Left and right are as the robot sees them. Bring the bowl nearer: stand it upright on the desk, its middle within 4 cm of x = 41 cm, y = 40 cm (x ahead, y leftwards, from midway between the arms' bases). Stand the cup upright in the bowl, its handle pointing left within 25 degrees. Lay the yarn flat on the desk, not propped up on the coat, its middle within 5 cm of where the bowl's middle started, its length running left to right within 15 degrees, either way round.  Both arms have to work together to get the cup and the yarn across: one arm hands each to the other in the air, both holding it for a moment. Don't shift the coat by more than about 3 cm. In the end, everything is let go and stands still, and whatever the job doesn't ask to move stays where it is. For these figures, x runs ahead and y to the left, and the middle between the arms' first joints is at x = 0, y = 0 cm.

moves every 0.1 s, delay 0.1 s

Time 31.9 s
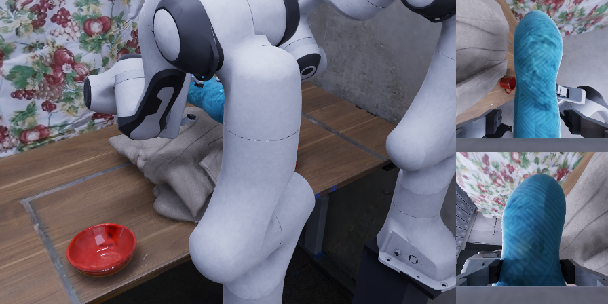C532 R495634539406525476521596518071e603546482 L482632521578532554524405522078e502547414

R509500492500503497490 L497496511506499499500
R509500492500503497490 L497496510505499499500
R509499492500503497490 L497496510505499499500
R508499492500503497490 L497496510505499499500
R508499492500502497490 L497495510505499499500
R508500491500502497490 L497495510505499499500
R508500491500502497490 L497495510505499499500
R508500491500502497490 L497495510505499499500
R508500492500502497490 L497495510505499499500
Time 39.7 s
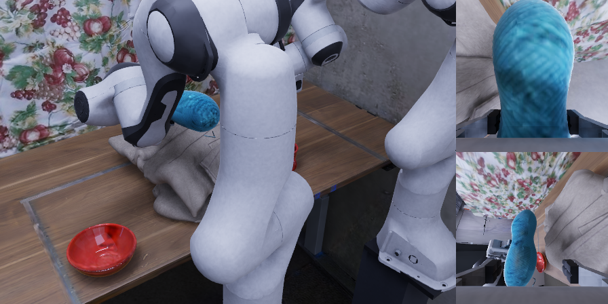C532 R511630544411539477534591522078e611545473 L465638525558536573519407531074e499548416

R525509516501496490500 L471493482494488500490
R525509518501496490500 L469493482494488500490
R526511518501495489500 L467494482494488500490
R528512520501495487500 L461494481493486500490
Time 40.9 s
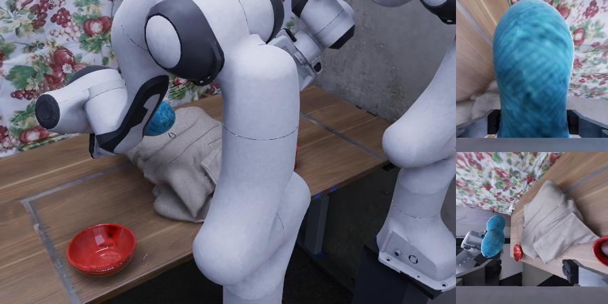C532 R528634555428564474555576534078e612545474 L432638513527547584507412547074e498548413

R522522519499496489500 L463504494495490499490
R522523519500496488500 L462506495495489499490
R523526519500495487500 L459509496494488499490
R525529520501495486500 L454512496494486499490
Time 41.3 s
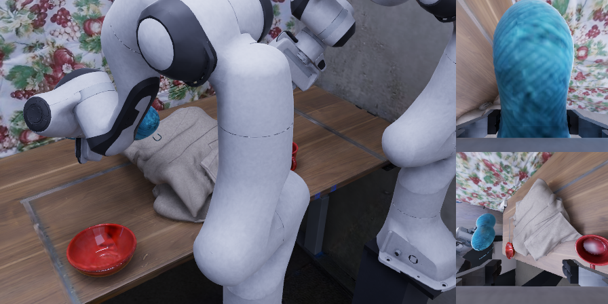C532 R532638558436572473561569537078e611545477 L421641511517551584502415552074e494549414

R521525517500496489500 L463508498495489499490
R521527518500496488500 L463512499496488499490
R522530518501496487500 L461516500496486499490
R524533519502495485500 L457520500496484499490
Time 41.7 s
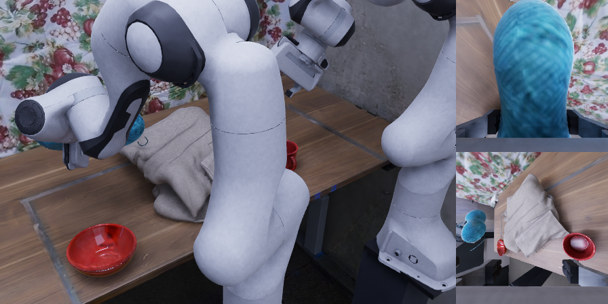C532 R537642561444578472566563541078e610546479 L411646509508556583497417556074e489551417

R519529517501497488500 L466515501497488499490
R519531517501497488500 L468520502496488499490
R519533517502496487500 L468524502496487500490
R521537517503495485500 L466530502496484500490
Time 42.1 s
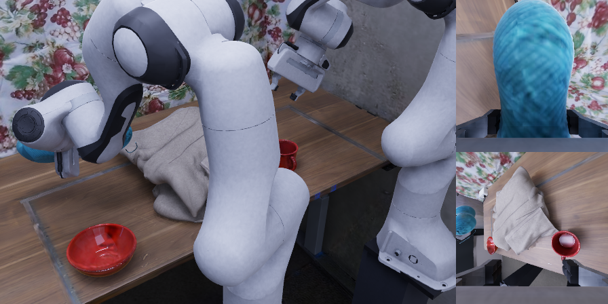C532 R540647563453583471571555544078e608546483 L402653507498559581490420559074e484554421

R517531515502497488500 L474522504497488500490
R516533514502497488500 L478527506496489501490
R516535513502496487500 L479531507496488502490
R516538513503495485500 L478537507495486503490
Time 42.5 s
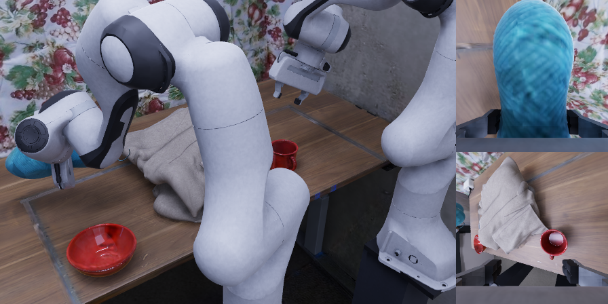C532 R544654565462588472574547548078e607547486 L395662506488562577481422560074e478558425

R513533511502496488500 L483528507496490503490
R512534511502496488500 L486531508496490503490
R512537511502496487500 L487533508496489503490
R513539511502495485500 L488537508495488504490
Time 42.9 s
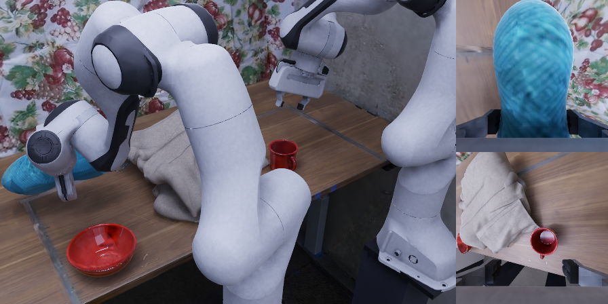C532 R547660566472592474577538552078e605548490 L392673507479565573474424560074e473563431

R513546509503494483500 L492542510495489503490
R513552509504493481500 L495544511495489503490
R510544508503495485500 L494531510496492503490
R510545507503495485500 L497524510497495503490
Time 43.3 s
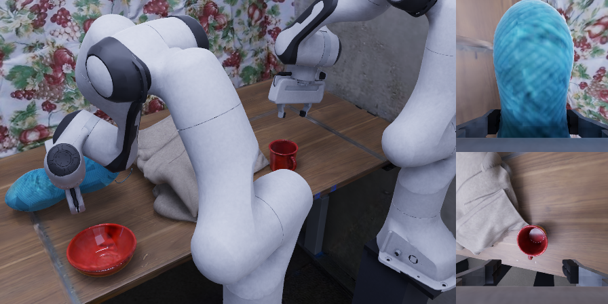C532 R549671567489597477579523557078e601549495 L392688508470568567467427560074e469570437

R510544507503494485500 L498517511498497503490
R510538507502495487500 L497509509498498504490
R508536506502495488500 L502507510498499503490
R508533507501496489500 L507508511
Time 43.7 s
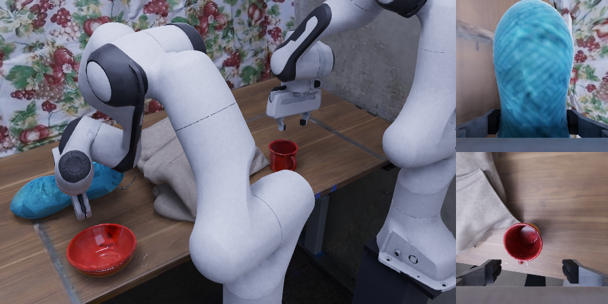C532 R550678567499598479579514560078e598551499 L393692510467568566467427559074e467574441

R509528508501497491500 L507508510
R509523508501498493500 L509508510
R509519508501498495500 L509509509
R509516508501498496500 L509509508
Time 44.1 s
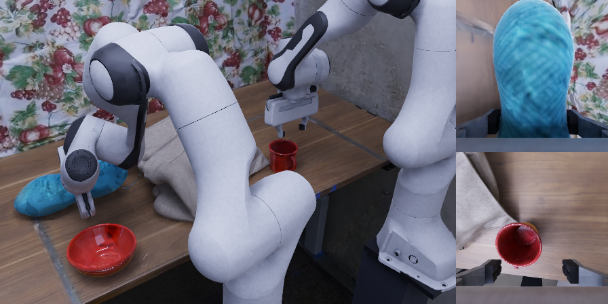C532 R550682567505598480578508561078e596553502 L395693513466568566468426559074e468574443

R509515507500498496500 L509509508
R509514507500498496500 L509510508
R509514507500498496500 L510510507
R509514506500498497500 L510510507
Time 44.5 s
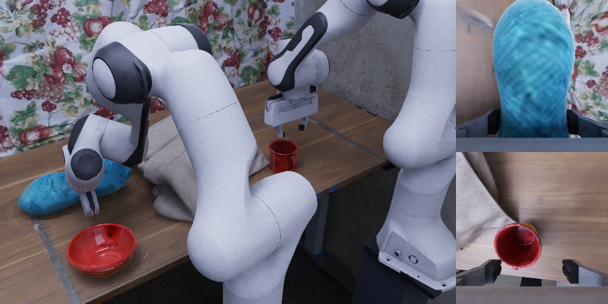C532 R550682567506598480578508562078e596553503 L397693515466567566468426559073e469574444

R509514506500498497500 L508510505
R509514506500498497500 L506510504
R509514506500498497500 L504509502
R509514506500498497500 L503509501
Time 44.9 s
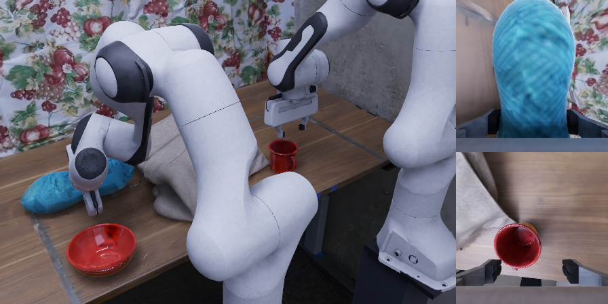C532 R550682567506598480578507562078e596553503 L399694516466567566469426559073e470574445

R509514506500498497500 L503509501
R508513506500499497500 L502509501
R505510504 L502509500
R502505503 L502508500
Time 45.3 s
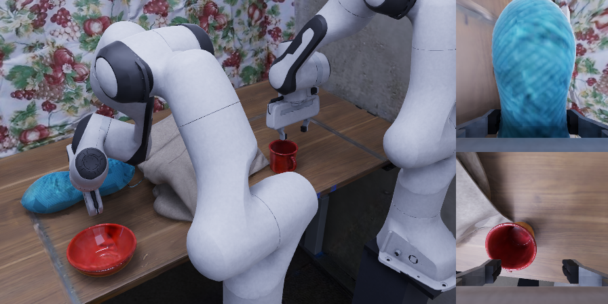C532 R552685568508598481578506563078e595554504 L399694516466567566469426559073e470574445

L502508500
L502508500
L502508500
L502508500
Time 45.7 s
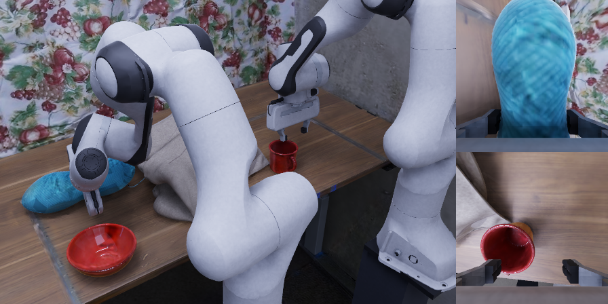C532 R552686569509598480578505563078e594555505 L399694517466567566469426560073e470575445

L501508499
L501507499
L501507498
L501506498
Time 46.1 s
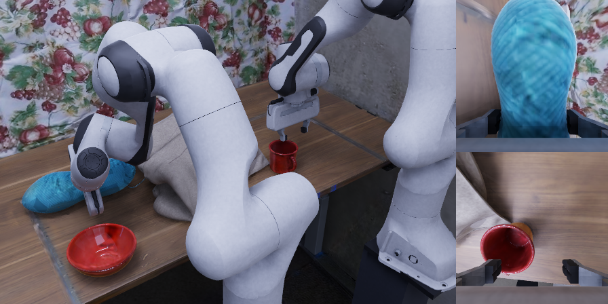C532 R552686569509598481578505563078e594555505 L399694517466568565469426560073e471575446

L500506498
R500503499500500500462 L500506498499499499514
R499506499500500500462 L500506498499499499506
R499510499500500500477 L500506497499499498506
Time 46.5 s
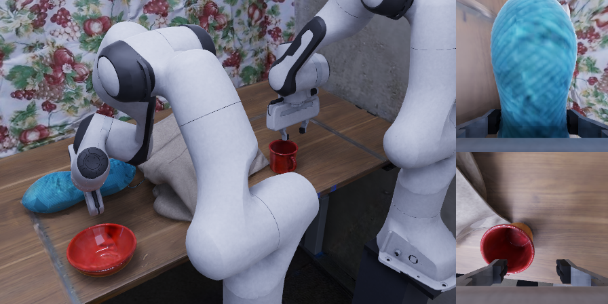C532 R552686569509598481578505563052e594555506 L399695517466568565469426560074e471575446

R499515499 L500505497
R499518499500500500511 L501501496499499495500
R499520500 L504499494498499491500
R499520500 L509498491497500485500
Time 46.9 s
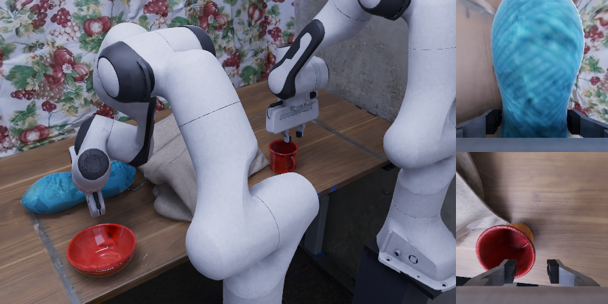C532 R552689568509598481578505563039e593556507 L400696517467569565468427561077e470575446

R499520500 L513497487496501480500
R499519501 L517496482493501478500
R499518501 L522496478490502477500
R499516502 L527495473486503478500
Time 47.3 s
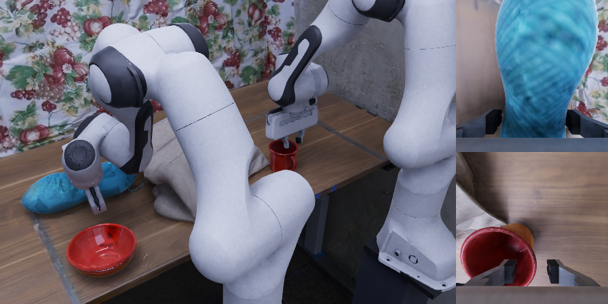C532 R552694568510598480578505563039e591558510 L402695516480575563457436564078e468574442

R499514502 L531495470483503479500
R499511502 L534495466481504480500
R499508502 L537496463480504481500
R499505502500500500462 L538496462480503483500
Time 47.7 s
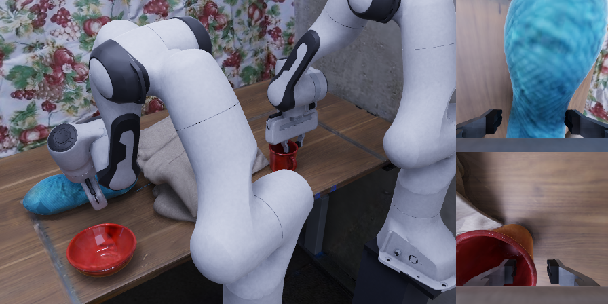C532 R552698568510598480578505563039e590560512 L405693512497585552449454573078e470570439

R499503502500500500462 L539496462480502485500
R499503502500500500478 L536491464482501487500
R499503501500500500495 L533485467484499488500
R499503501500500500495 L526473473487497489500
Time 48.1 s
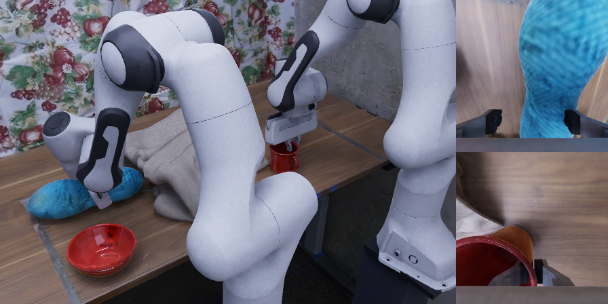C532 R552698568510598480578505563006e590560513 L412692505510592537446474580078e476565438

R499502501500500500495 L520463478490495490500
R499502501 L514464483493495493500
R499502501 L511462486495495495500
R499502501 L510465486496495495500
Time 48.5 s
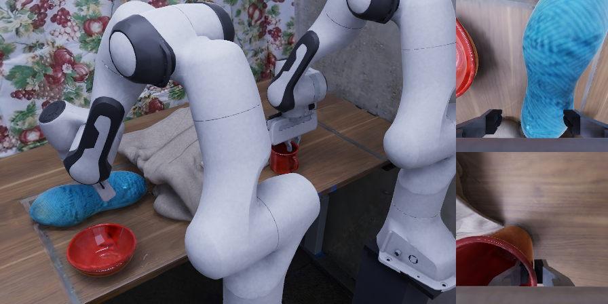C532 R552698568510598480578505563006e590560513 L416685501517594530441485579078e480561435

R499502501 L510467487496496496500
R499502501 L509470488496496496500
R500502501 L508476488496497497500
R500502501 L508479489497498498500
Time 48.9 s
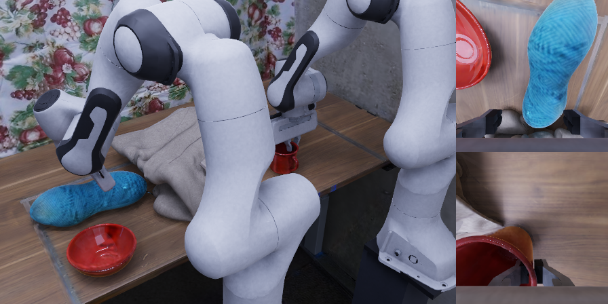C532 R552698568510598480578505563006e590560513 L417678500520593530437489577078e483558431

R500502500 L507481489497498498500
R500502500 L507481489497498498500
R500502500 L507481489497498498500
R500502500 L507480489497498498500
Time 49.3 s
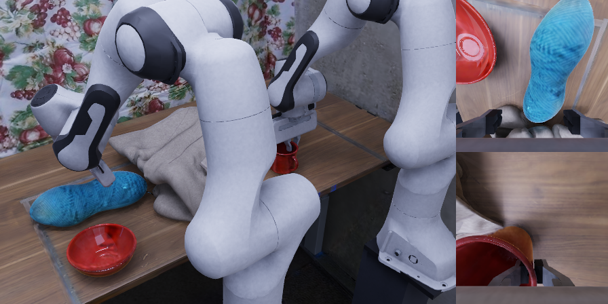C532 R552698568510598480578505563006e590560513 L417675500521593530435491575078e484557430

R500502500 L507481490497499499500
R500502500 L507483490497499499500
R500502500 L507486490497499499500
R500502500 L506489490497500499500
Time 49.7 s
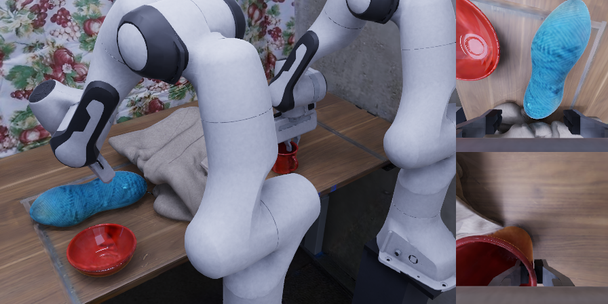C532 R552698568510598481578505563006e590560513 L417673500522593530434492575078e485556429

R501502500 L506491490497500500500
R501502500 L506491491
R501502500 L506491491
R501502500 L506491491
R501502500 L505491491
R500502500 L505491490
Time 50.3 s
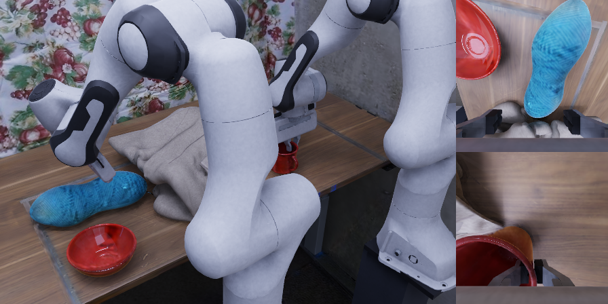C532 R552698568510598481578505563006e590560513 L417672500522593529434492575078e485556429

R501502500 L505491491
R501502500 L505492492
R501502500 L505494493
R501502500 L505494493
